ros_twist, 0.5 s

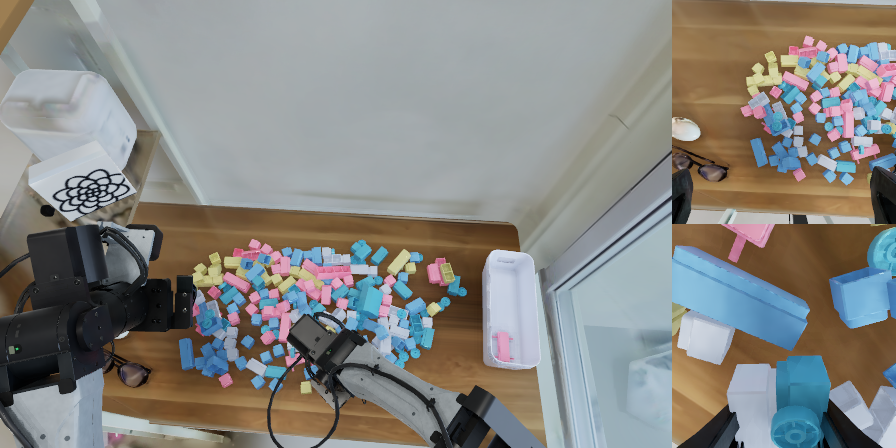R 198 8 34, 2 0 -100, 71 -71 1, 38. L 272 276 331, 50 1 -87, 0 -100 -1, 98. Camera 66 5 924, 47 2 -88, 2 -100 -2

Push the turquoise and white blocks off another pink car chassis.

right_twist: {linear: {x: 0.001, y: 0.002, z: -0.025}, angular: {x: 0.00, y: 0.00, z: 0.00}}
right_gripper: {position: 0.028}
left_twist: {linear: {x: 0.000, y: 0.000, z: 0.000}, angular: {x: 0.00, y: 0.00, z: 0.00}}
left_gripper: {position: 0.098}
